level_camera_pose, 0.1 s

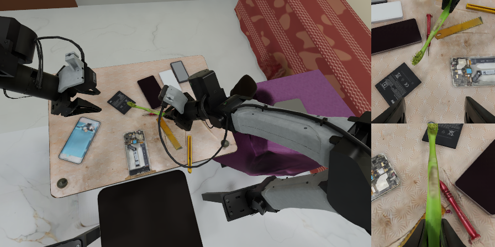R 7 533 243, -68 71 18, 27 2 96, 13. L -189 446 234, 66 74 14, 23 -3 -97, 52. Camera 614, 12 92 37, 99 -12 0
R502633311432571518527502596013 L453612309566574514523497403052

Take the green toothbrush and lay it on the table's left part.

R496632311428569505510503599000 L466620313573568491489499401052
